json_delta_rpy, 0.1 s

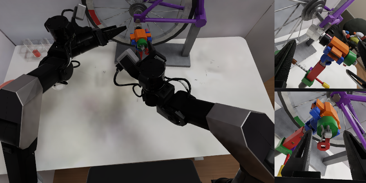R 439 -48 249, 98 8 -17, 18 -69 70, 46. L 524 35 263, 47 -88 -3, -68 -38 63, 98. Camera 87 -3 696, 42 -3 -91, -7 -100 0

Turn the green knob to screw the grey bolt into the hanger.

{"right": {"position": {"x": 3.2, "y": 0.2, "z": -0.4}, "rotation": {"roll": -0.4, "pitch": 0.0, "yaw": 0.0}}}
